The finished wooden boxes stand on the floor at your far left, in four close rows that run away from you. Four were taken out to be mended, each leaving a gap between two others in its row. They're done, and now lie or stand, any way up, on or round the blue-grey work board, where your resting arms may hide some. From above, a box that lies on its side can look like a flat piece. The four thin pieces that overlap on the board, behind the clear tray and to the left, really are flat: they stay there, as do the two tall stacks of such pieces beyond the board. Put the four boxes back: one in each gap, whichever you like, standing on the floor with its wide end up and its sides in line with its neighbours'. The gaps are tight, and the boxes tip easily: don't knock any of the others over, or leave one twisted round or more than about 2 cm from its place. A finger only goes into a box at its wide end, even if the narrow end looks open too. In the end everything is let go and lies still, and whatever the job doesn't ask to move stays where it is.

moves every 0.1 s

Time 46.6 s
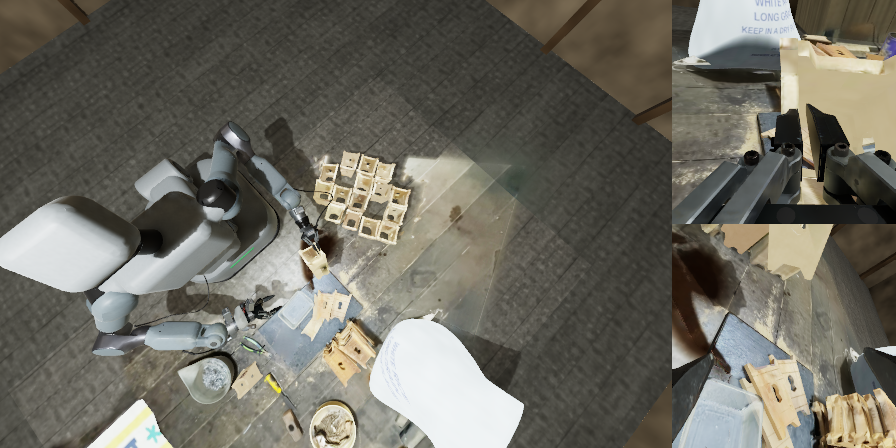C580 R433796201579541544558427464101e288735177 L487779263552519417419481445007e391717377

R466505439477493511500 L547491542508490505494
R466505438477494511500 L548492542508490505494
R466505438478494511500 L548492541508490506494
R466504438478493511500 L547493541508490506494
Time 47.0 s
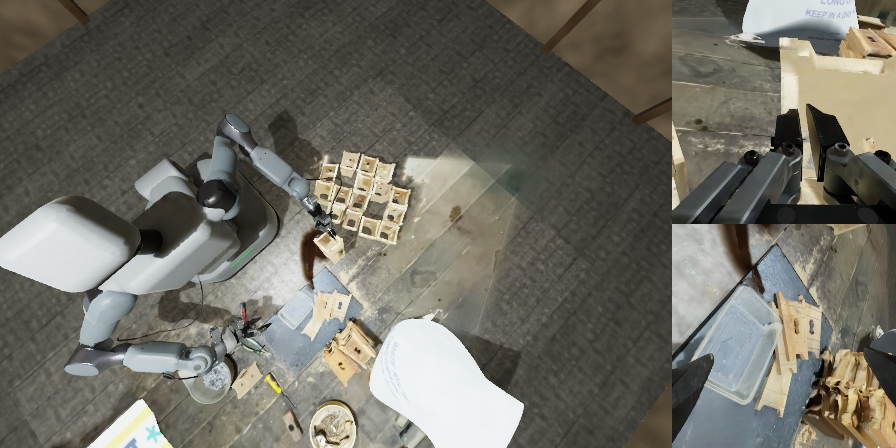C580 R419798177567566535572430494101e284721168 L506777281561534428430480431007e395711380

R466504436477494512500 L548494542508490505494e511498502
R466504436477494512500 L549497543508490506494e513502501
R466504438478494511500 L550498544508489506494
R465504436478494511500 L551498543508489505494
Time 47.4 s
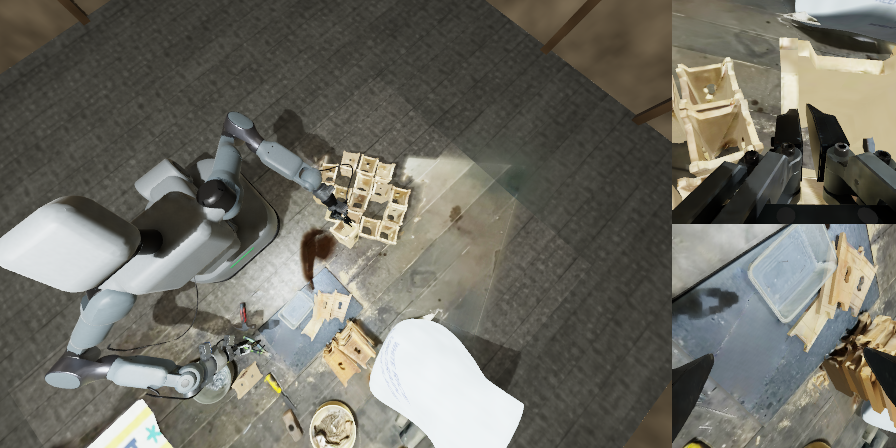C580 R405799153552584516581446523101e283712164 L525777299566549443444482419007e402710381

R464505435478494512500 L550500544508489505494
R465504435478495511500 L550501544508489506494
R464505436478495511500 L550503545508489506494
R462505437478494512500 L551503545508489506494
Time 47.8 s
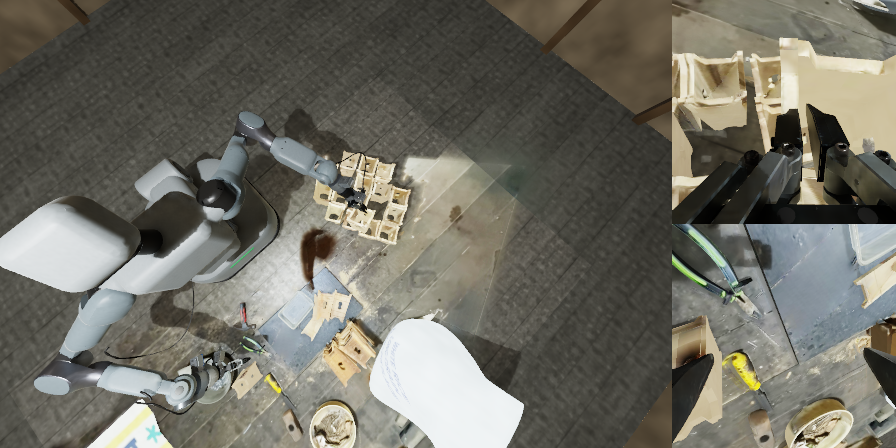C580 R392801128538592492584470545101e282707162 L544779316568561460459487410007e415710382

R463505438478494512500e499485495 L550505545508489506494
R463504438479495512500e499486495 L551505545508489506494e546482498
R471512446483496510500 L544505541507490505494e545476498
R480520454487497507500 L537506539507491505494
